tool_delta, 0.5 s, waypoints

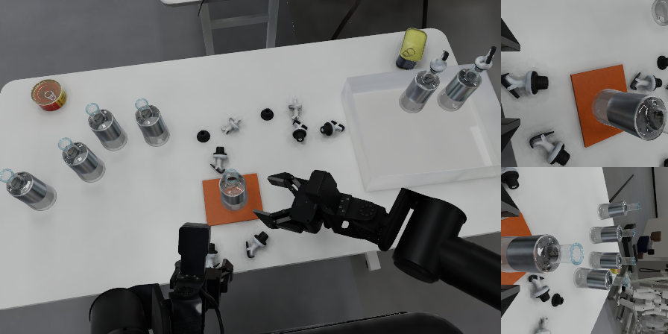R 30 757 236, -84 42 35, 38 0 92, 68. L -88 801 110, 4 86 51, 100 -1 -6, 67. Camera 879, 0 93 37, 100 0 0

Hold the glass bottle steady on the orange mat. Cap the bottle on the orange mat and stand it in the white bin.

R500500500500500500501 L496501514501498500501
